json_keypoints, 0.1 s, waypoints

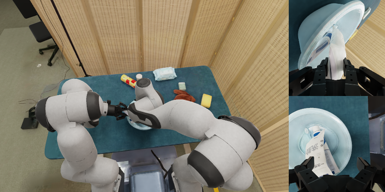R 339 -5 202, 0 0 -100, -100 7 0, 85. L 393 99 134, 3 -93 -36, 64 -26 72, 27. Camera -134 0 1126, 55 -1 -83, -4 -100 -1
{"right": {"points": [339.2, -4.7, 321.9, 391.7, -8.6, 202.0, 287.0, -0.8, 201.9]}, "left": {"points": [388.9, 210.7, 177.8, 407.6, 92.9, 150.9, 377.5, 105.1, 117.3]}}

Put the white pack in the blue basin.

{"right": {"points": [339.7, -4.1, 322.2, 392.0, -8.0, 202.2, 287.4, -0.3, 202.2]}, "left": {"points": [404.1, 205.6, 170.5, 415.3, 90.6, 136.8, 402.9, 95.5, 121.6]}}
